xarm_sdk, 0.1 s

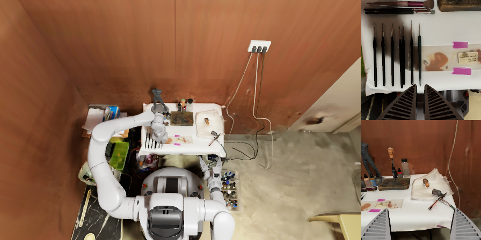R 355 -247 154, 93 3 -38, 1 -100 -5, 119. L 494 85 86, 7 0 -100, -1 -100 0, 13. Camera -115 -44 1391, 52 0 -85, 2 -100 2
right.set_servo_cartesian([354.7, -247.0, 153.7, -172.5, -67.6, -6.5])
right.set_gripper_position(840)
left.set_servo_cartesian([494.1, 84.6, 85.6, -179.8, -3.8, -0.4])
left.set_gripper_position(95)

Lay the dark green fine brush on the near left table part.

left.set_servo_cartesian([482.7, 87.9, 97.5, -179.8, -3.3, 0.1])
